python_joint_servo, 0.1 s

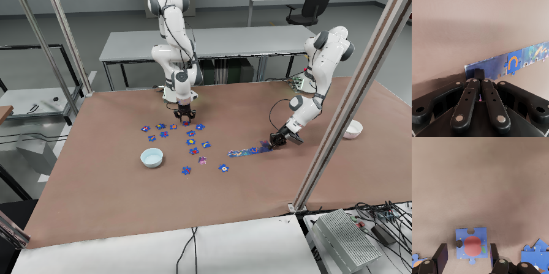R joints -9 2 19 -167 7 162 -164, 299 -469 26, -13 2 -99, 20 98 0, 56. L joints -20 56 -22 -87 -29 157 -6, 588 7 16, 1 -57 -82, 1 -82 57, 0. Camera 1492 -486 987, -73 9 -68, 12 99 0
right.servo_j([-0.156, 0.041, 0.337, -2.908, 0.123, 2.826, -2.869])
right.gripper.move(0.056)
left.servo_j([-0.353, 0.974, -0.381, -1.519, -0.502, 2.737, -0.104])
left.gripper.move(0.000)

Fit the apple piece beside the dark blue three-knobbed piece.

right.servo_j([-0.159, 0.051, 0.337, -2.902, 0.113, 2.826, -2.882])
left.servo_j([-0.355, 0.987, -0.381, -1.509, -0.502, 2.737, -0.103])
